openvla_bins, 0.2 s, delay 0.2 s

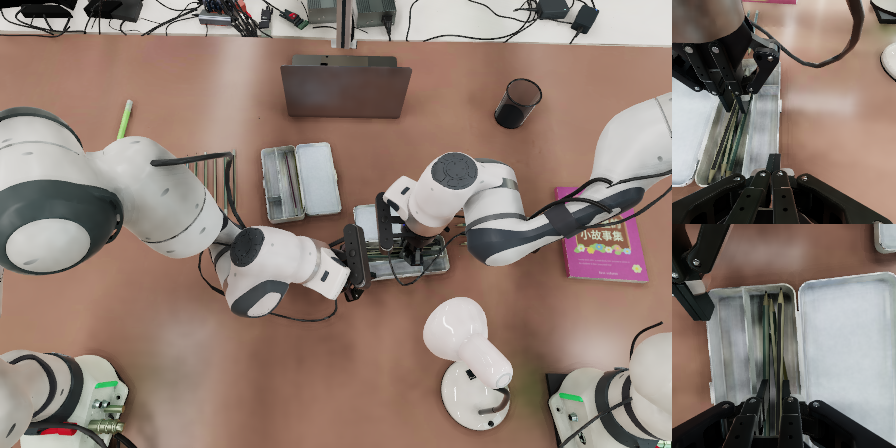R 158 58 999, -10 40 91, -6 -92 40, 17. L 76 115 959, 65 23 72, 10 92 -39, 0. Camera 965, 1 -39 -92

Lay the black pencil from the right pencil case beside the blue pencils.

128 128 129 128 128 129 48 128 128 128 128 128 128 1
